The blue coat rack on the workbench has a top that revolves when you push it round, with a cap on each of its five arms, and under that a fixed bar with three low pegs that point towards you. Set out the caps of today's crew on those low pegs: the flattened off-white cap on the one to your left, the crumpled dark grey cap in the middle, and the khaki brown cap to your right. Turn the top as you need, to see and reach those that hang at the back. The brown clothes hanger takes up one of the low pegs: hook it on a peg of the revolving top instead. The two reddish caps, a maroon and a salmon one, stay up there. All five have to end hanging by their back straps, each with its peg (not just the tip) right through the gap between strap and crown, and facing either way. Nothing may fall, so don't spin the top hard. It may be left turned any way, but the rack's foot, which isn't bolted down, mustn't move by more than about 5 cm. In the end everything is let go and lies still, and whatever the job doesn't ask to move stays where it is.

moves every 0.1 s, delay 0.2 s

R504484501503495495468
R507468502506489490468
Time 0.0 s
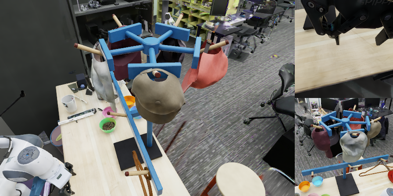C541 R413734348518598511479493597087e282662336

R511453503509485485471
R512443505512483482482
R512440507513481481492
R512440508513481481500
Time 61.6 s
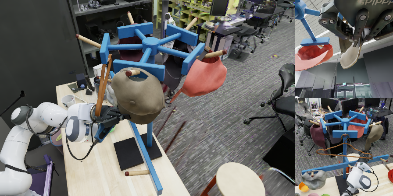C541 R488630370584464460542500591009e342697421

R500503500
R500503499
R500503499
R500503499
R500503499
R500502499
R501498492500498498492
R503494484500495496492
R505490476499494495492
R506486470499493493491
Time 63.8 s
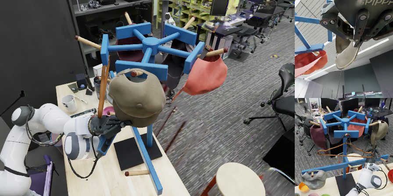C541 R490625358584454472530498595004e352688414

R501486473501505498496
R501487474501505498496e516506497
R501488475501505498496e516507497
R501488475500506498496
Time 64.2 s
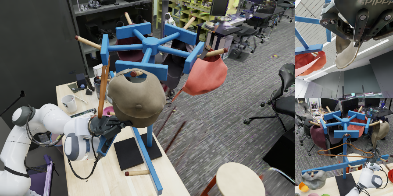C541 R490624357584453472531498595004e354688413

R500490477500506499496
R500493484499505500496
R500495499498503500496
R500496509
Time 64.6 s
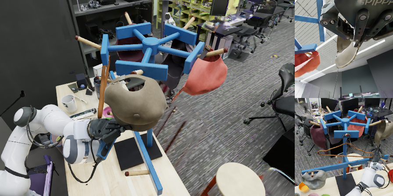C541 R490622350582453469533495594004e356688412

R500499511
R499500508
R498501502
R498500498
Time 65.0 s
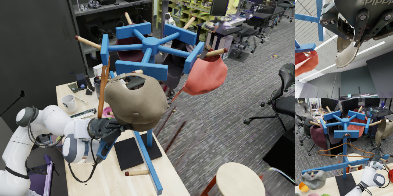C541 R491621351582452468535497594003e358690412

R498500497
R498501497
R498501497
R499502497
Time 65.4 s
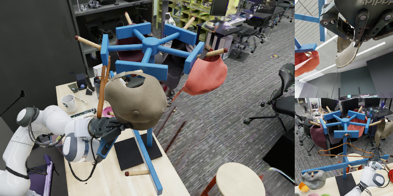C541 R490621352581452468535498594003e358691413

R499502498
R499501499
hold
hold
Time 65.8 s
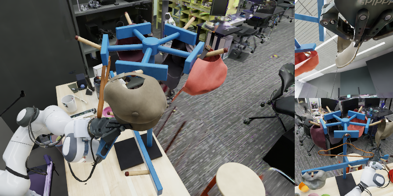C541 R490621351581452468536497593003e358691413

hold
hold
hold
hold
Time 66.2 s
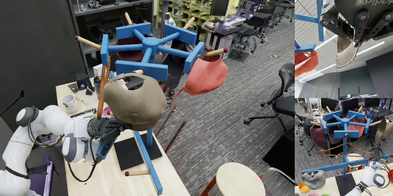C541 R490621351581452467535497594003e358690413

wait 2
R499495489499502499497
R497489478499504498497
R494487465499507499497
R491485455500510499497
R484491453501515501497
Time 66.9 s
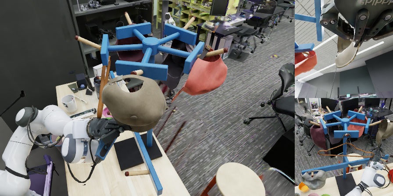C541 R489621348581452466537496593003e358689412

R478497454502518504497
R481500469502515504497
R471504487502514504497
R462507500502514504497
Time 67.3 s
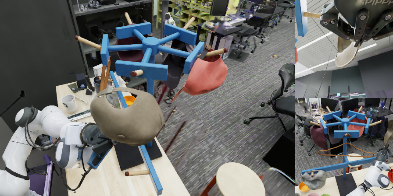C541 R485619334577454455548495588003e358688411

R456509507501514504497
R450510511501515504497
R446511511501516503497
R447510509501516503497
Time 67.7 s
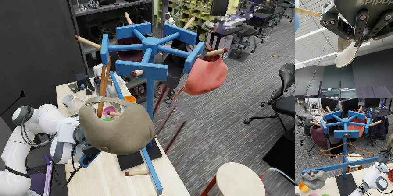C541 R478620331574460445558495582003e351690415

R446513509501517503497
R446517508501518503497
R449517508500518502497
R453523507500519503497
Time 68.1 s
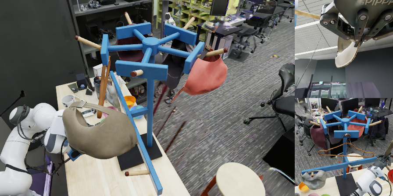C541 R465625334568467435568495573003e340698422

R456529507500521503497
R461529506500520502497
R467533505500520502497
R474538504500520502497e493549507
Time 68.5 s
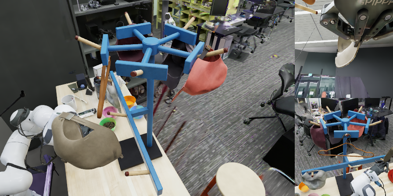C541 R455634335559474424579498562003e333710427

R480539503500518501497e493540505
R484540502500518500497
R487541501500517500497
R489538501500516500497e496521501
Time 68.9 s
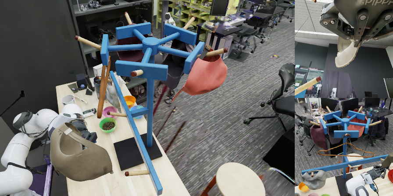C541 R450644336548479415587502549003e330719429

R491537503499516500497e496515501
R494538504500516499497
R496534505500514499497
R501534506500513499497e502499500
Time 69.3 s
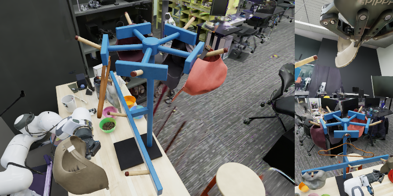C541 R448661335534484407594506534003e328725429

R504534506499513499497e504495500
R506530506500510498497
R512531508501508498497
R516531508501506498497e509483499
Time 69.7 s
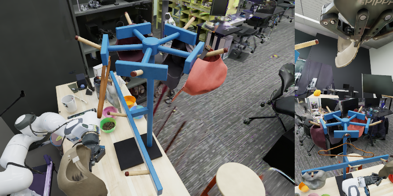C541 R448673336523485404597509522003e327726429

R515524506500506497497e508479498
R518524506500504497497
R519522505500503497497
R519520505500503497497e515480497
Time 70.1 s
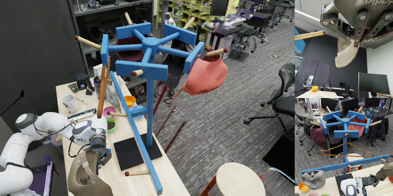C541 R452683339519486403598510518003e328724429

R514511502499503496497e514479497
R514509501499503496497
R512507500500503496497
R512506500499503496497
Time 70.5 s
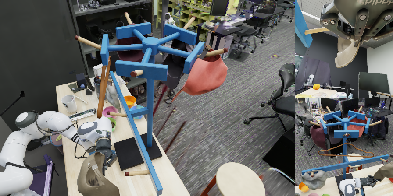C541 R457692341519487403598511518003e329720429

R511504500498503496497e515484497
R509503499498504496497e514484497
R508503499499503496497
R508502498499503496497
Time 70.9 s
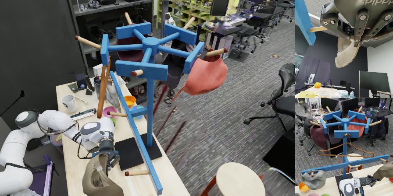C541 R460695342520487403598510518003e331717428

R508501498499503496497
R507500498498503496497e513490497
R505498498498503496497e512492497
R503497497498503496497
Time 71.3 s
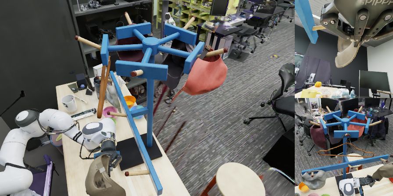C541 R462697343520488403598510518003e332715428

R502495497498503496497
R502494496498503496497
R501494496498503496497
R501494496498503496497
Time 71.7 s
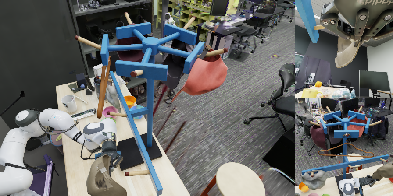C541 R462698343520488403598510519003e332713428

R502496497498503497497
R502497498
R502499499
hold
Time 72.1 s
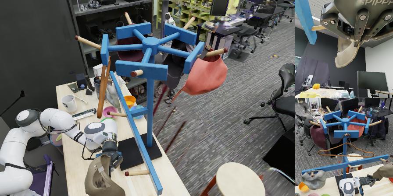C541 R462697342517486402598507516003e334713427

hold
hold
hold
hold
